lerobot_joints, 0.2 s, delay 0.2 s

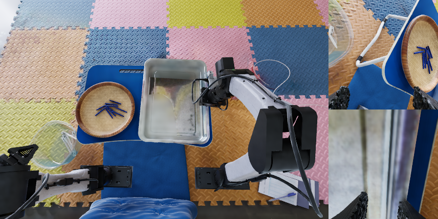R joints 4 100 61 -47 -14 4, 307 -171 43, 4 24 -97, -1 -97 -24, 29. L joints 97 99 67 -81 40 61, 80 464 128, 67 -21 -71, 45 -65 62, 64. Camera 42 1 736, 32 0 -95, 2 -100 0
{"right_j1.pos": 3.6, "right_j2.pos": 100.2, "right_j3.pos": 61.1, "right_j4.pos": -47.1, "right_j5.pos": -14.0, "right_j6.pos": 4.4, "right_grip.pos": 31, "left_j1.pos": 96.9, "left_j2.pos": 98.5, "left_j3.pos": 67.4, "left_j4.pos": -80.5, "left_j5.pos": 40.2, "left_j6.pos": 60.6, "left_grip.pos": 68}

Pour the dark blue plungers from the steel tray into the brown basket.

{"right_j1.pos": 1.2, "right_j2.pos": 101.2, "right_j3.pos": 64.0, "right_j4.pos": -59.5, "right_j5.pos": -13.7, "right_j6.pos": -1.1, "right_grip.pos": 48, "left_j1.pos": 96.9, "left_j2.pos": 98.5, "left_j3.pos": 67.4, "left_j4.pos": -80.5, "left_j5.pos": 40.2, "left_j6.pos": 60.6, "left_grip.pos": 69}
